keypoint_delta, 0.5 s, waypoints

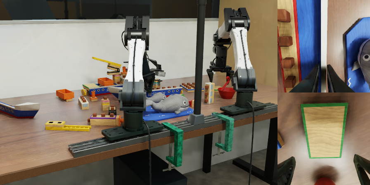R 437 328 1534, 0 100 0, 100 0 4, 87. L 49 331 1370, 24 97 8, 38 -2 -93, 13. Camera 379, 0 24 97, 100 0 0

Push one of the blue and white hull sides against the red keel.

R500500500504500500495500500 L496497499507499486494499518
